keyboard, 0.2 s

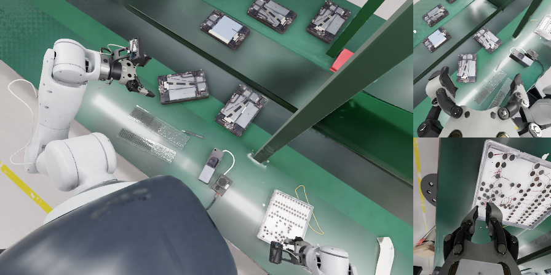R 324 958 -169, -17 98 4, 18 -1 98, 17. L -182 673 407, 79 59 15, 17 3 -99, 121. Camera 1029, 0 96 28, 100 0 0

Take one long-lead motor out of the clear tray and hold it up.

R> f1 x1
